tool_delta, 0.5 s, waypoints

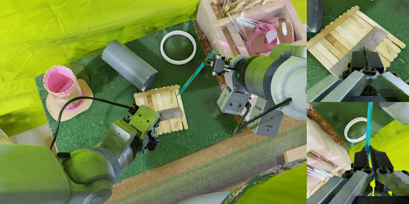R 115 790 345, -36 80 48, -91 -41 0, 6. L 16 922 267, 45 68 59, 80 0 -60, 0. Camera 943, 0 95 31, 100 0 0

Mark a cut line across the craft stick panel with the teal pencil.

R497566497500498491494 L503497456499501500560
